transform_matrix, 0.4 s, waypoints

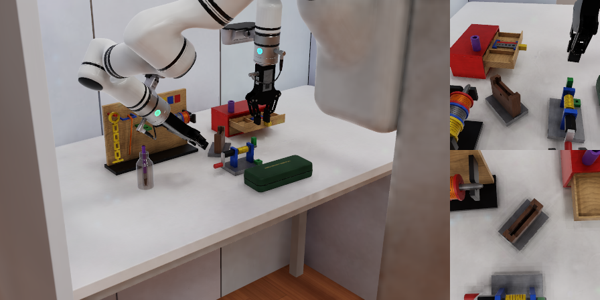R 332 -25 116, 6 0 -100, -5 -100 0, 21. L 353 150 91, 9 -74 -67, -99 -12 0, 26. Camera -631 852 578, 72 -57 -39, -62 -78 0
right matrix: 0.997 -0.055 0.058 0.332 -0.055 -0.998 -0.004 -0.025 0.059 0.000 -0.998 0.116; gripper: 0.021
left matrix: 0.077 -0.993 0.087 0.353 -0.666 -0.116 -0.737 0.150 0.742 -0.001 -0.670 0.091; gripper: 0.026

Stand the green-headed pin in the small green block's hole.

right matrix: 0.998 -0.058 0.028 0.317 -0.058 -0.998 0.001 -0.008 0.028 -0.002 -1.000 0.119; gripper: 0.020
left matrix: 0.077 -0.993 0.088 0.353 -0.666 -0.117 -0.737 0.150 0.742 -0.002 -0.671 0.091
